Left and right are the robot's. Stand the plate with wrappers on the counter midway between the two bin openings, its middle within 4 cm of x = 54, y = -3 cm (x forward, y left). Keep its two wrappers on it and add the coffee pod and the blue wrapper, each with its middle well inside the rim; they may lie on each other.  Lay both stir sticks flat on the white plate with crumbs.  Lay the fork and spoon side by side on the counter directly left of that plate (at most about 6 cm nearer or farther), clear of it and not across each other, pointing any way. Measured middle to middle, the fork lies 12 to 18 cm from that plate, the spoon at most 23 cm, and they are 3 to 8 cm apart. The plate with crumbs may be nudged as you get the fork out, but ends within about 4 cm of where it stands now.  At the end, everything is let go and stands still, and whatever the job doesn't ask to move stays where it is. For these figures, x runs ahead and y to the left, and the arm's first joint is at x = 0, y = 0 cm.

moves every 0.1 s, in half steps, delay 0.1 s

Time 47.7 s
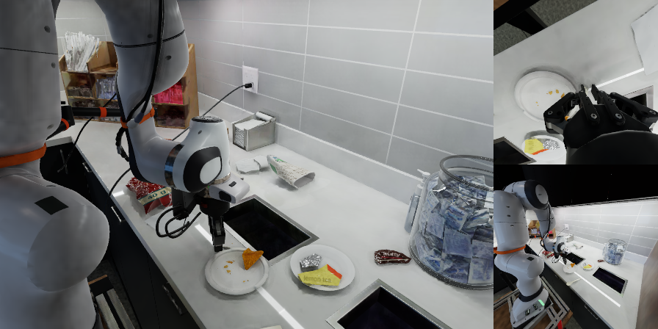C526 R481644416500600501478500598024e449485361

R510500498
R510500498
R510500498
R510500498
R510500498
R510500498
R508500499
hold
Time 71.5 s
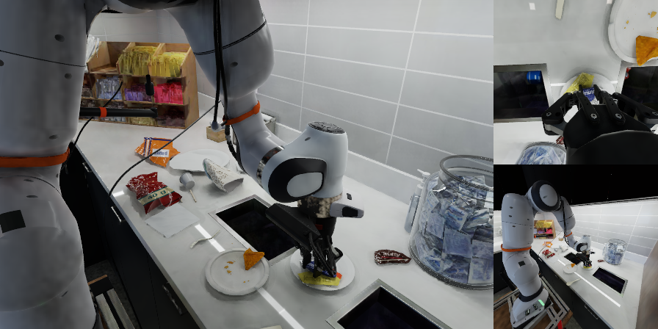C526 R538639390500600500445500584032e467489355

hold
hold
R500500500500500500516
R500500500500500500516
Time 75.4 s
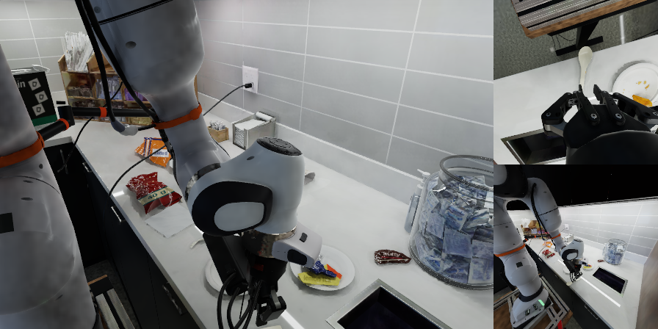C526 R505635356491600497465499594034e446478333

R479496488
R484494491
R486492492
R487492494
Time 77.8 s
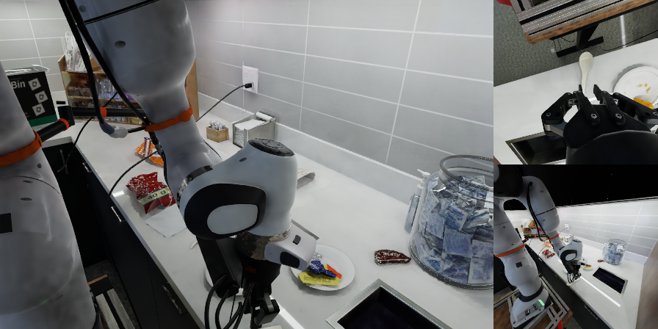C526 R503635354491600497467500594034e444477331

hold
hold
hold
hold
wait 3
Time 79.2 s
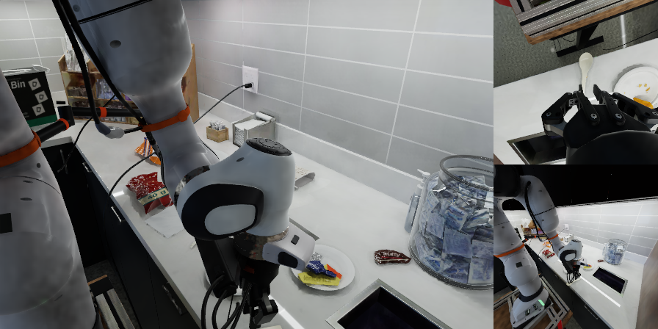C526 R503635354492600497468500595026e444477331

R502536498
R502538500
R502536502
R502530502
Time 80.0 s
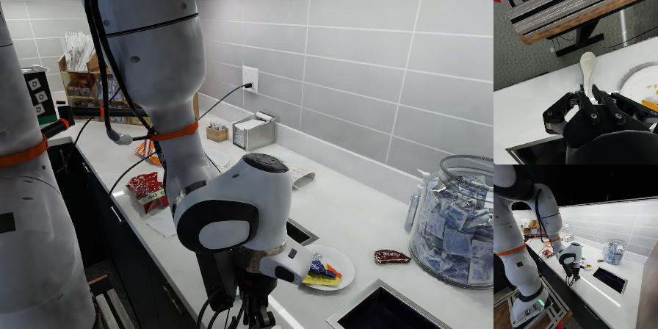C526 R502641353493600498470500596027e450479335

R507524503
R507518505
R509514506
R509512506
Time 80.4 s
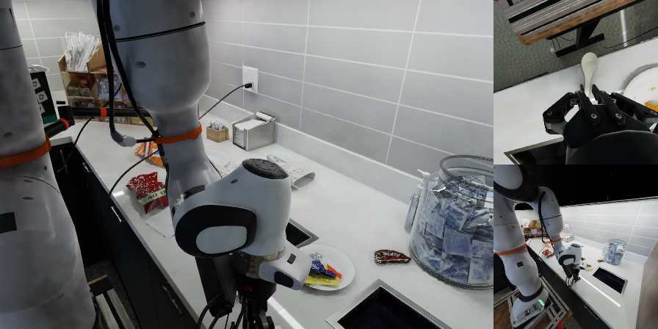C526 R502642353492600497470500596027e452479337

R509512506
R509512506
R509512506
R509510506
R509510506
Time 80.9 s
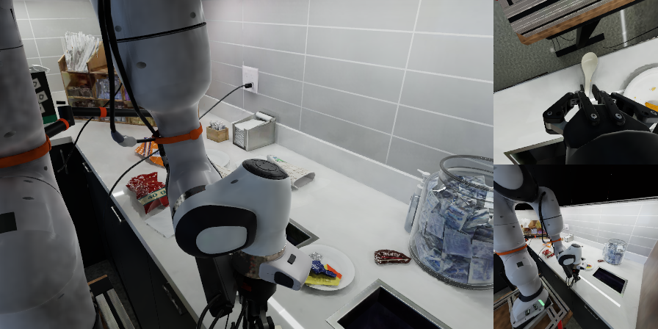C526 R502642353493600497470500595027e452479337

R507510505
R507510503
R505508503
R505508503
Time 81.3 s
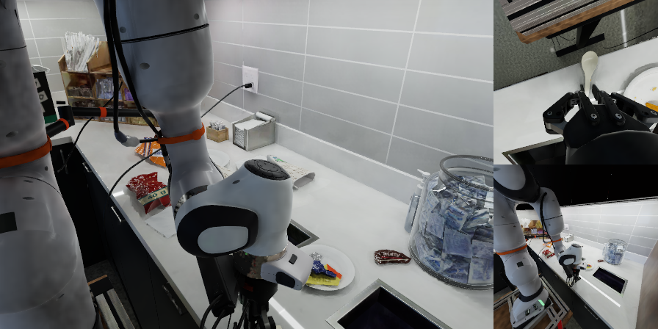C526 R502643353492600497470500595027e453480338

R505506505
R505506505
R505506505
R505506503
R505506503
R505506503
R505506503
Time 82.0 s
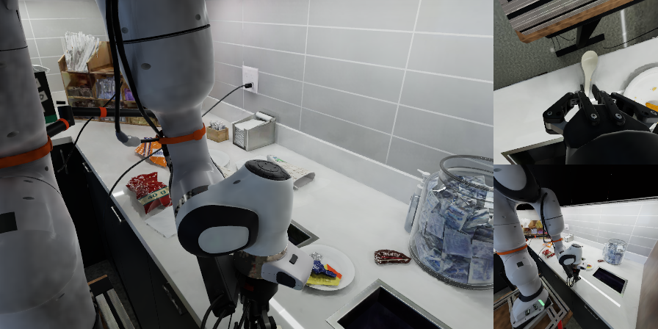C526 R502643353492600497469500595027e453480338

R505506503
R502504502
R502504502
R502504502
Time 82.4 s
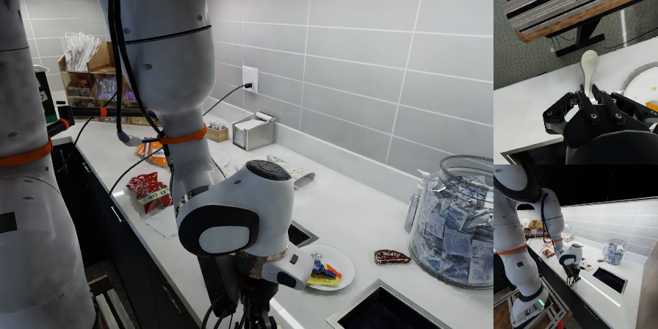C526 R503643353492600497469500595027e454480339

R502504502
R502504502
R502504502
R502504502
R502504502
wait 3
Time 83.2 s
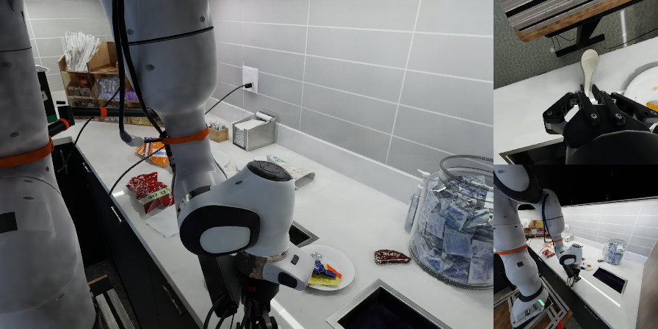C526 R503644354492600497469500595027e454480339

hold
hold
hold
hold
R500498500500500500473
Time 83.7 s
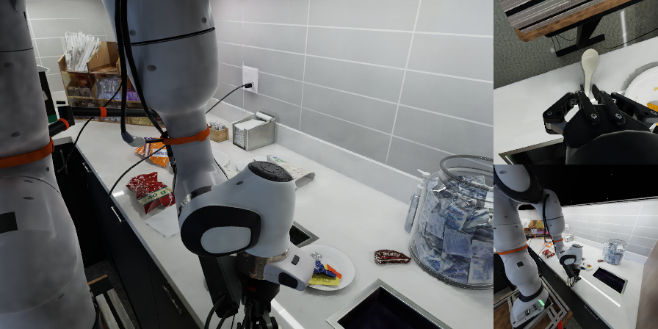C526 R503644354492600497469500595027e455480340

R500498500500500500473
R500498500500500500475
R500498500500500500485
R500498500500500500489
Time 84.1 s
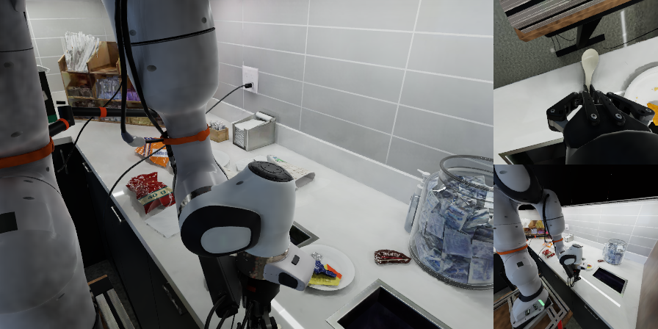C526 R503644354492600497469500595011e455480340

R500498500500500500489
R500498500500500500489
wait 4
R498480500
R498462500
R492436514500498502490
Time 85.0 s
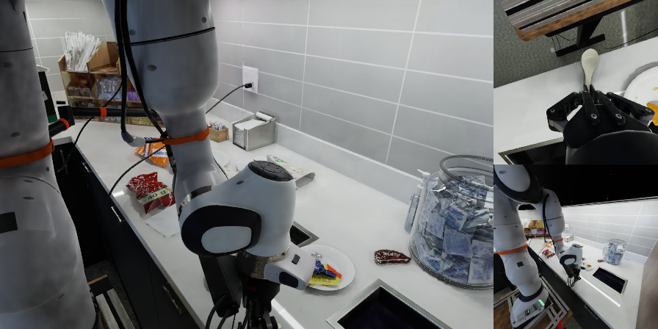C526 R503643354492600496468501595011e452480338

R485416527502498502490
R473420552502494500490
R464432570502494500490
R457450575502492498490
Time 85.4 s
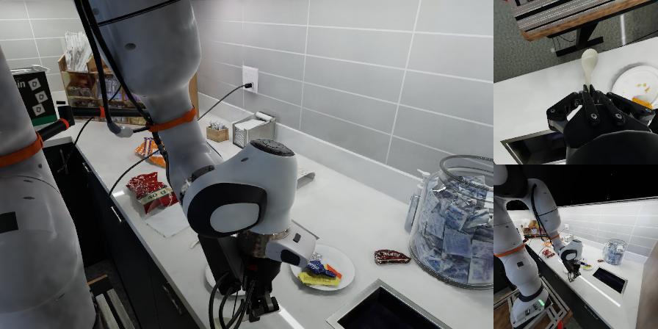C526 R502633360491600497464500593011e444477332

R449472578500492500490
R445486577498492500490
R445496579498494502490
R446500583498494502490
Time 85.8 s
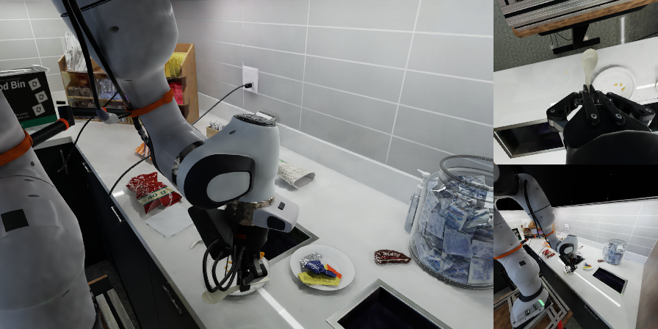C526 R496629372493600496458500591011e438476330

R449500587498494502490
R453500588498496502490
R456502590498496502490
R457506589498496502490
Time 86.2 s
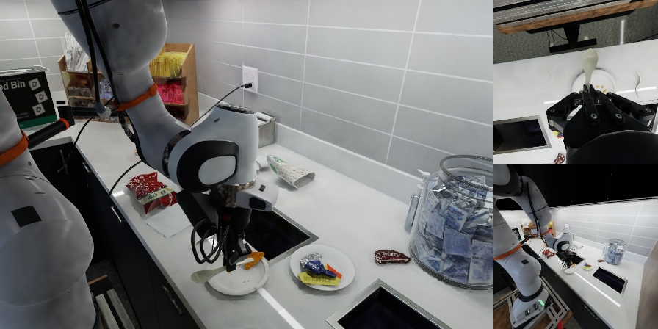C526 R489628385494600497453500588011e438477333

R459508589497494505490
R460510591497494505490
R460510591497494505490
R460512591497496505490
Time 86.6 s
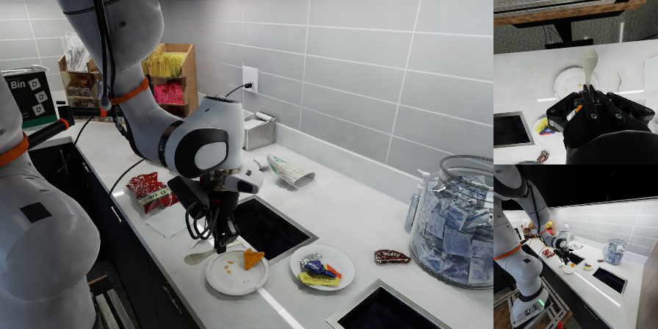C526 R483628399494600497448500585011e438477338

R458512591497496505490
R458512593497496505490
R458512593496494503490
R458512593494494503490
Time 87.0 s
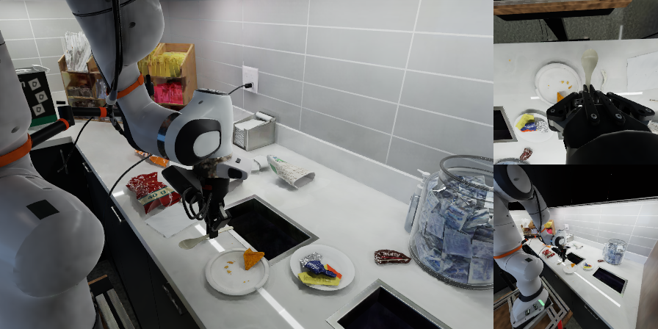C526 R478628412494600497444499583011e440478345

R456512593494494503490
R459512589494494503490
R461520588496494503490
R467526583496494503490
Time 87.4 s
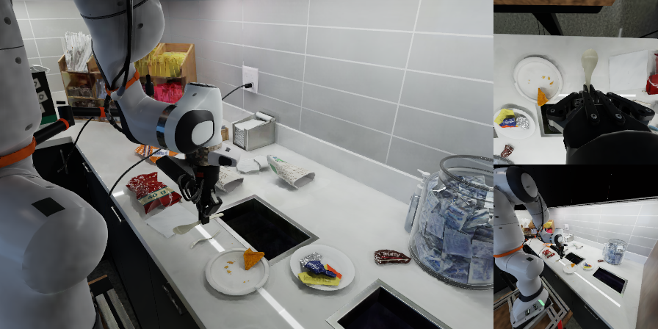C526 R471628426494600497439499580011e442480352

R474528566494496503490
R484544546494498501490
R493552528494500501490
R497556515
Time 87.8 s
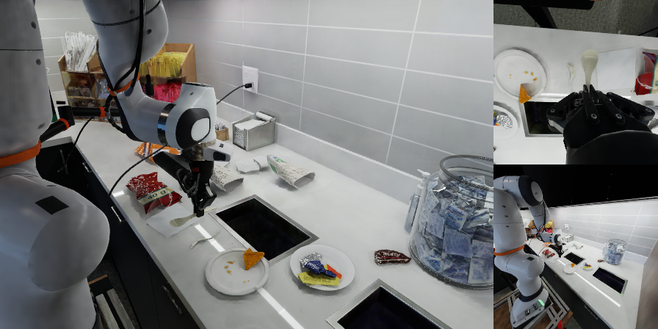C526 R467631434493600495437499578011e444483359

R500554510
R502548510
R501542508
R503532508
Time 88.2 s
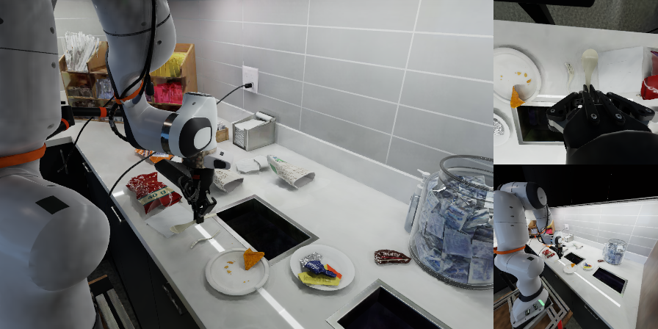C526 R467637434492600494437499578011e446485364

R503530508
R503528506
R503530506
R503530504
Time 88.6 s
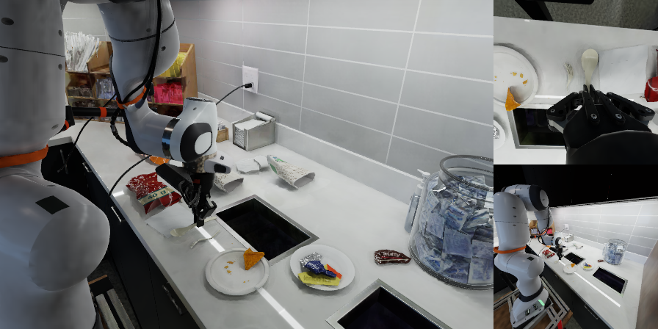C526 R467640435492600494437499578011e447487366

R505524503
R505518503
R505514505
R505512505
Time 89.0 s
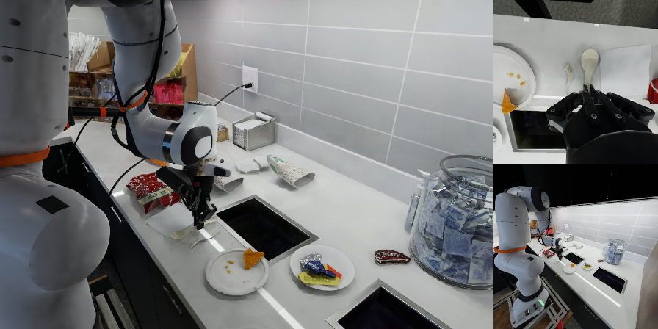C526 R466642435492599494437499577011e448488367

R505510503
R505512503
R504512501
R504512501
R504512501
R505510503
R505510503
R504510501
R504508501
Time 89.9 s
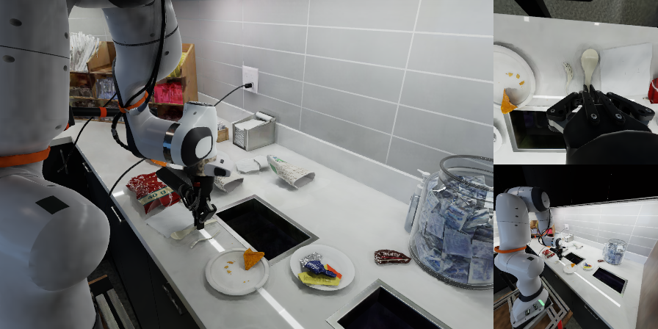C526 R467642435492600494437500578011e448488368

R504508501
R504508501
R504508501
R504508501
R504506501
R502506502
R502504502
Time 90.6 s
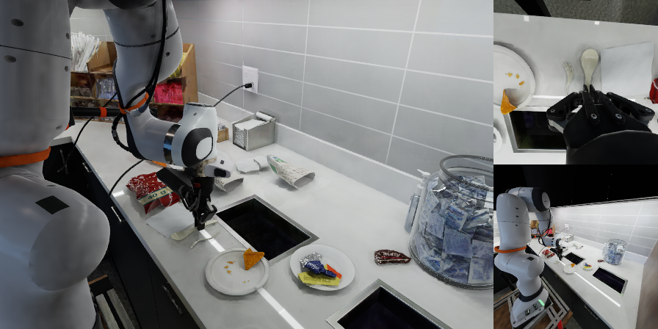C526 R467643435492600494438500578011e449488368

hold
hold
hold
R500500500500502500514
R500502500500502500513
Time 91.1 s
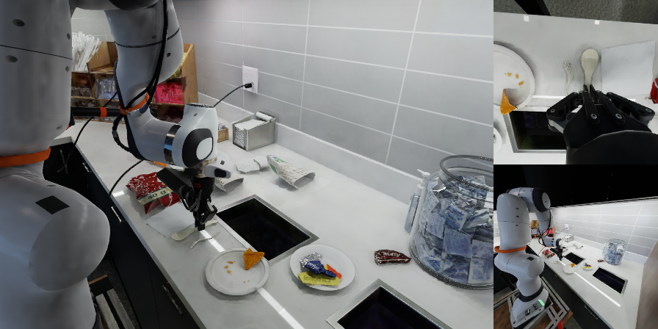C526 R467643435493600494438500578011e449488368

R500500500500500500513
R500500500500500500506
hold
hold
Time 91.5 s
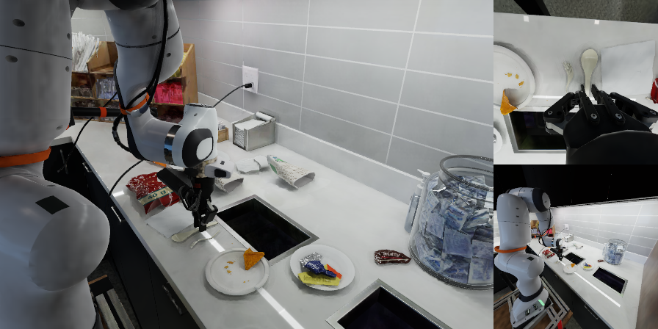C526 R467643435493600494438500579024e448488368

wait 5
R500480500
R500460500500496500500
R498446509502482500500
R492434514504468499500
R488442521506456499494
R484456525506448499494
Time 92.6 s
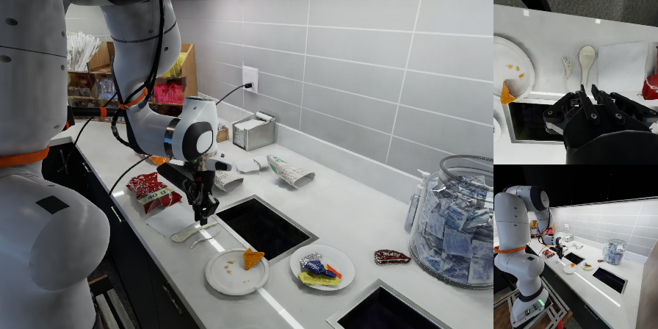C526 R467637439494600497430498572023e447487366

R483470530506444499495
R484482535506444499500
R486488543506442499500
R485492554508442499500
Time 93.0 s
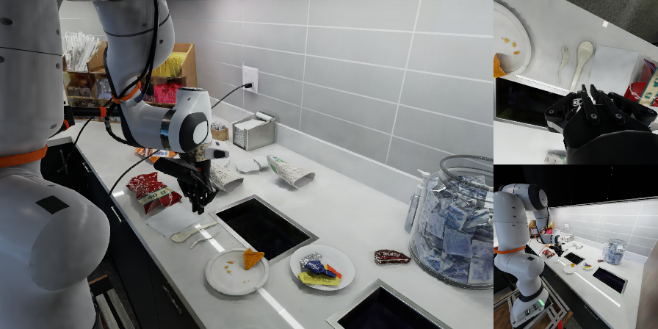C526 R465634445497600500414497551018e446486365

R485498560508442499500
R485502564508442499500
R486506568510442500500
R488506569510442500500
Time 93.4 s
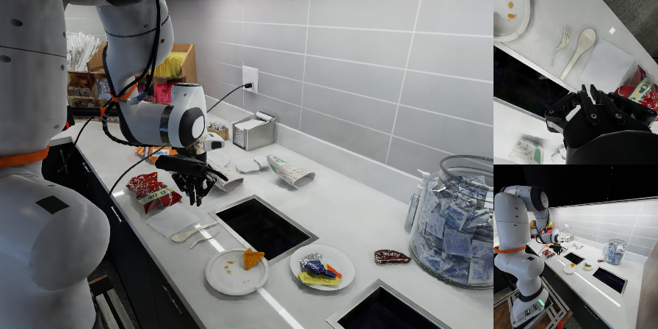C526 R462633453498600503403497525018e447488368

R488508569510442500500
R490508569510442500500
R490508569510444500500
R490508565510448500500
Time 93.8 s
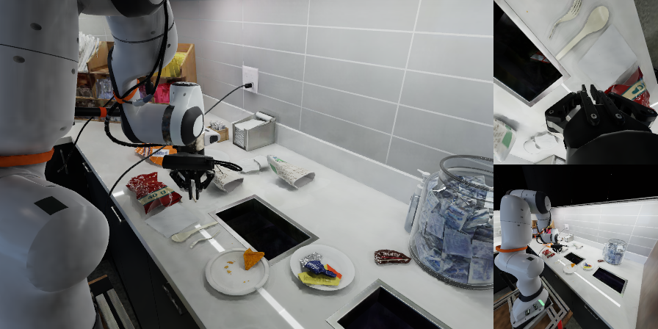C526 R460633463498600507400498498018e449491372

R493508552508458501500
R494508546506464501500
R497506539506468501500
R496504535506472501500
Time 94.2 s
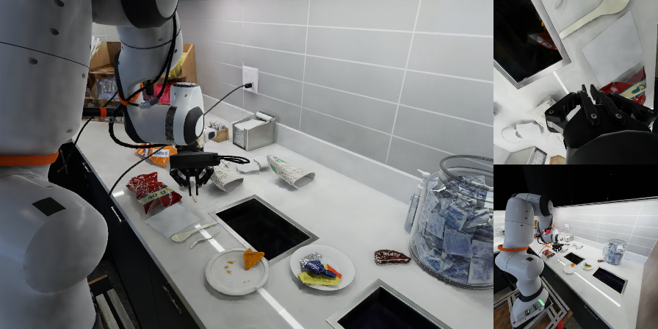C526 R458635469497600509402499480018e451493376

R498504531506474501500
R498502525504480501500
R498502523504480501500
R498502523504480501500
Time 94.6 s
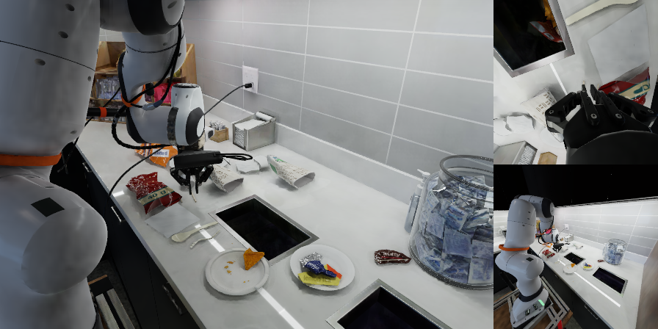C526 R458635473497599511404500471018e452495377

R496502523504480501500
R497500519504484501500
R499500514502488502500
R500498510503492504500
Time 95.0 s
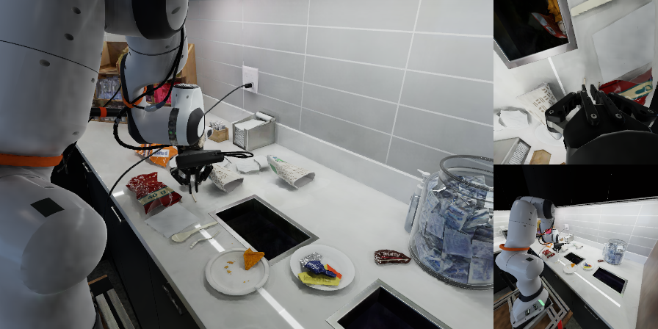C526 R457636475496599511406501465018e453496379

R501496508503494504500
R501496506502494502500
R501496504502494502500
R501496504502494502500
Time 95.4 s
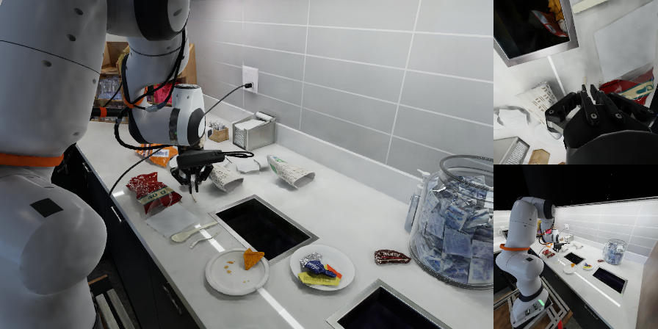C526 R457636475496599512407501464018e453497379

R501496504502494502500
R501496504502494502500
R501496504
R501496504
R501496504
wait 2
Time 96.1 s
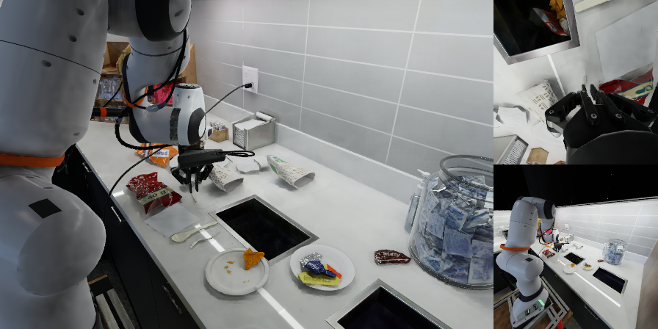C526 R458636476495599512408501462018e454497378

hold
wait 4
R498514502
R497526505
R497530507
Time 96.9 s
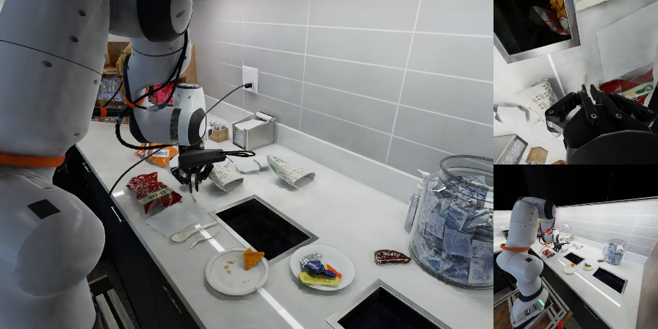C526 R457636476495599513408500462018e455498379

R499532506
R501530506
R503526504
R503522504
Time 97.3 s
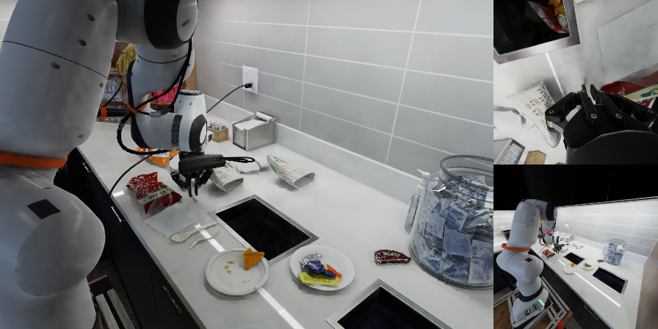C526 R457641476493599513408499461018e456500381

R503518504
R503514504
R504512501
R504510501
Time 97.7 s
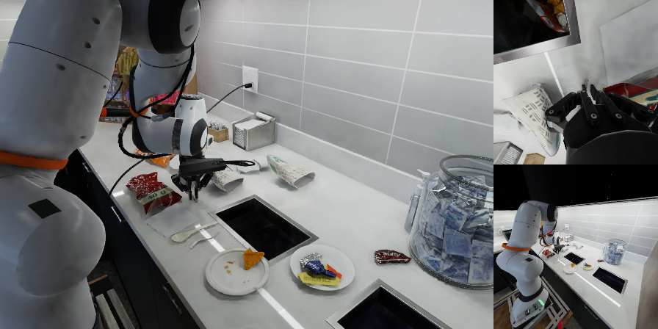C526 R456643477493599513408499461018e457501382

R504508501
R504508501
R504508501
R504510501
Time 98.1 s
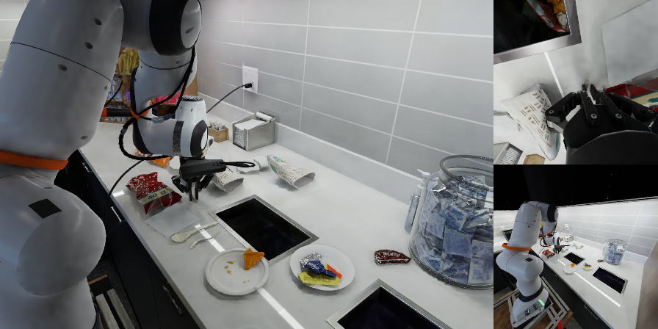C526 R457644477494599513408499461018e457502383

R502510500
R502510500
R502510500
R502510500
R502510500
R502510498
R501510496
R501510496
